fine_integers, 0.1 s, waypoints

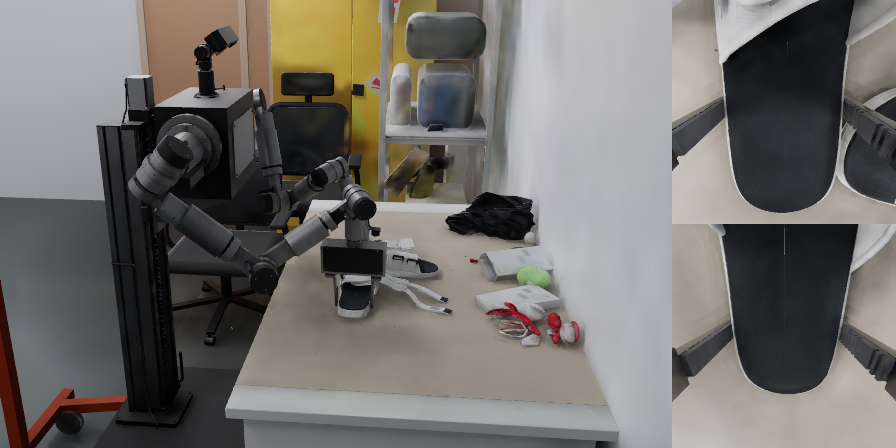R 393 -131 23, 0 14 -99, 100 -4 0, 84. L 424 134 20, 30 1 -95, 5 -100 0, 86. Camera 523 -1773 840, -10 93 -34, 99 11 0
39341,-13088,2318,-21989,-21019,-1456,8389,42373,13382,1973,-31008,-805,-4783,8608

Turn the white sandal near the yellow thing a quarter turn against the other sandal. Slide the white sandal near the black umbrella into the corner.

39373,-12716,2319,-22035,-20916,-1504,6840,42375,13374,2021,-31026,-653,-4800,7349
